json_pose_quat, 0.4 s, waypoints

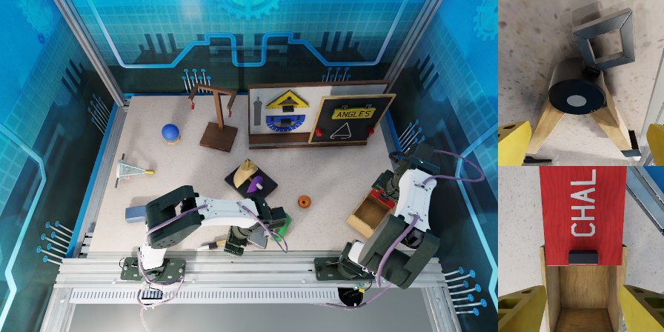R 206 -446 133, 18 -16 -97, -67 -74 0, 54. L 109 54 28, 8 34 -94, -97 23 0, 86. Camera -158 -4 961, 50 0 -87, -1 -100 -1
{"right": {"position": [0.206, -0.446, 0.133], "rotation": [0.042, 0.926, -0.357, 0.115], "gripper": 0.054}, "left": {"position": [0.109, 0.054, 0.028], "rotation": [0.139, -0.612, 0.771, 0.111], "gripper": 0.086}}

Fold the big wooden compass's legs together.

{"right": {"position": [0.206, -0.446, 0.132], "rotation": [0.042, 0.926, -0.356, 0.115], "gripper": 0.055}, "left": {"position": [0.115, 0.054, 0.014], "rotation": [0.129, -0.606, 0.779, 0.098]}}
